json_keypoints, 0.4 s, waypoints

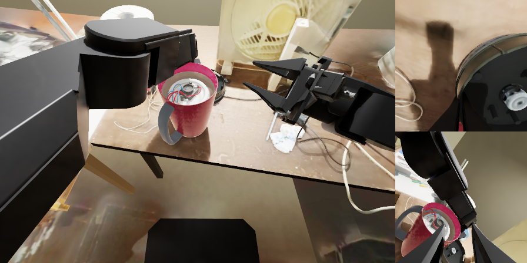R 455 -73 324, 52 86 0, 66 -40 64, 34. L 720 63 40, -1 -2 -100, 17 -99 2, 3. Base. Camera 217 24 534, 51 0 -86, 0 -100 0
{"right": {"points": [393.0, -175.4, 323.9, 437.4, -62.0, 306.7, 472.6, -83.3, 341.3]}, "left": {"points": [720.7, 65.6, 160.3, 721.4, 51.8, 40.6, 717.6, 74.6, 40.2]}, "base": [0.0, 0.0, 0.000]}

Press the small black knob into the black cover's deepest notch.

{"right": {"points": [393.0, -175.2, 324.0, 437.3, -61.7, 306.6, 473.0, -83.3, 341.8]}, "left": {"points": [721.4, 66.6, 155.0, 724.9, 38.1, 35.5, 715.8, 90.3, 34.5]}}
